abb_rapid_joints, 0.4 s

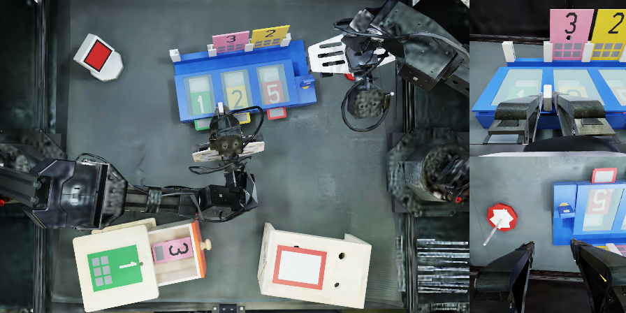R joints -38 -5 18 0 76 -136, 204 -209 170, 0 -1 -100, -14 99 -1, 41. L joints -7 45 -9 66 91 -130, 137 13 57, 94 14 -32, 15 -99 0, 10. Camera -1 1 853, 5 -2 -100, 0 -100 2
T_ROB_R: MoveAbsJ [-38.4,-4.9,17.7,0.2,76.5,-135.6], vmax, fine, tool0;
T_ROB_R: g_MoveTo 40.5;
T_ROB_L: MoveAbsJ [-7.2,45.4,-9.3,65.5,91.0,-130.1], vmax, fine, tool0;
T_ROB_L: g_MoveTo 10.0;

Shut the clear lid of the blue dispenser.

T_ROB_L: MoveAbsJ [-8.2,48.2,-10.2,68.9,93.7,-132.0], vmax, fine, tool0;
T_ROB_L: g_MoveTo 6.0;
